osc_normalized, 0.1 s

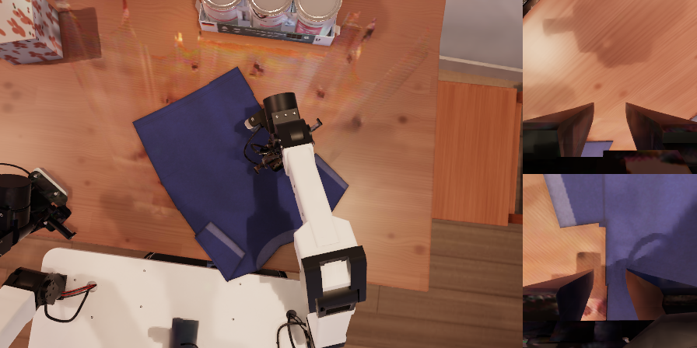R 384 -168 30, 5 -6 -100, -69 72 -8, 32. L 205 295 98, 35 4 -94, 57 78 24, 33. Camera 262 -119 976, 6 0 -100, 16 -99 1

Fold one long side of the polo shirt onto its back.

[-0.003, -0.004, -0.010, 0.000, 0.000, 0.000, 0.23, 0.005, 0.020, 0.000, -0.003, 0.005, 0.004, 0.23]
